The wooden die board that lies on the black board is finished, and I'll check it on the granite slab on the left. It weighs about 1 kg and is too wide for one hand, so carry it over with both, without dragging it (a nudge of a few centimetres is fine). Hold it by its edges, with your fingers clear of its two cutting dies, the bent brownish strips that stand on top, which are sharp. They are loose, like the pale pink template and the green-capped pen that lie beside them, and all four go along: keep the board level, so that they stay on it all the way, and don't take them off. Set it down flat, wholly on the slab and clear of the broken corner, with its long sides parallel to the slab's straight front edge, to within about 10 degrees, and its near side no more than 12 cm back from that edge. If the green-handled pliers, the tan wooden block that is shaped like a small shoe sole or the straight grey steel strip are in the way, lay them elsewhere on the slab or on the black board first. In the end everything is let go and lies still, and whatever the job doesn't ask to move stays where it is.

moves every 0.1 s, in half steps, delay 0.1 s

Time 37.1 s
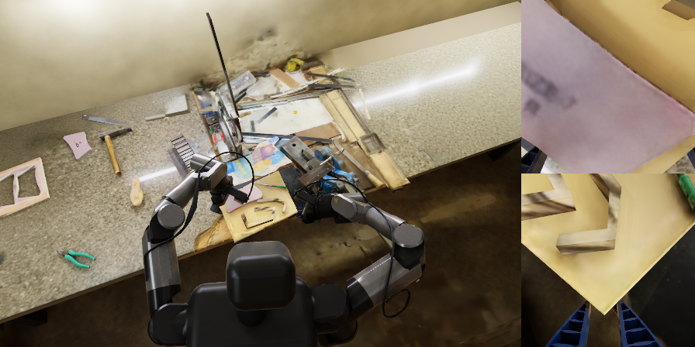C559 R533804381444579524539500592022e601717314 L460803393514599498462504408102e425719336

R439478495503498507505 L522488491500504489500
R434478493503496507500 L518490490500504489500
R434480493502494506500 L517494489498504490500
R433480491502494506500 L516494487499504492500
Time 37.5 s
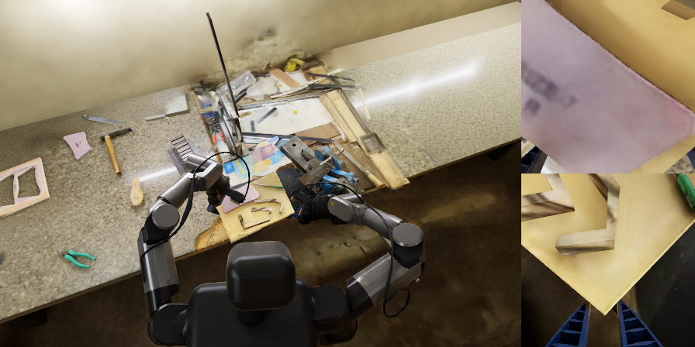C559 R528803381444579525540500592022e600716315 L456803392515599498461504408102e422718336

R431478492503496507500 L514492487499504492500
R431478492504496509500 L514492487501504491500
R439476495506494508500 L521494489501504491500
R439476495505494507500 L521494489501504491500
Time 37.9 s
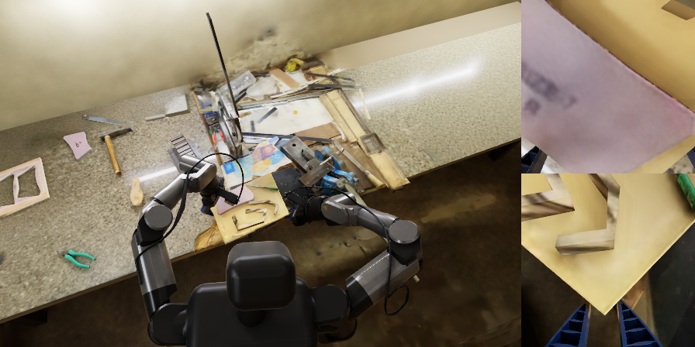C559 R523803379444579525540500592022e598715317 L451803391514599498461504408102e417717335

R436476497505496507500 L518494490500504489500
R432474494506496508500 L515494489498504490500
R435474495506496508500 L517492489499504492500
R435474495504494509500 L516492487499504492500
